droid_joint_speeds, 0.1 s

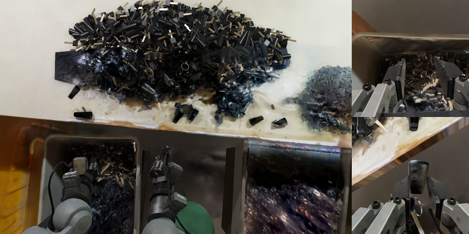R joints 13 67 -47 88 127 7 73, 687 -7 48, 69 5 -72, -35 -85 -39, 23. L joints -49 -55 107 -89 -151 10 -47, 642 278 -44, 47 21 -86, 22 -97 -12, 35. Camera 684 -36 947, 14 0 -99, 9 -100 1

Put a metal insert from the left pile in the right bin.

[-0.08, 0.09, -0.11, 0.04, -0.10, -0.01, -0.14, 1.00, -0.09, -0.03, -0.21, 0.20, -0.30, 0.23, -0.25, 0.71]
